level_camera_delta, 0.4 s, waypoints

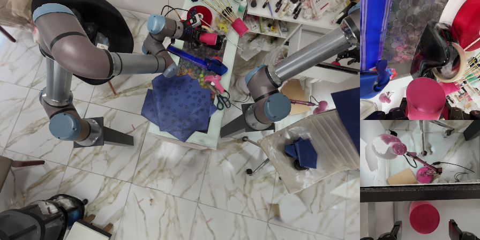R 1003 1058 565, -1 100 0, -97 -1 26, 70. L 122 869 602, 77 60 20, 7 -38 92, 52. Camera 1014, -1 98 18, 100 1 0

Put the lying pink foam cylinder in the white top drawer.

R500500500 L488445475494465457460
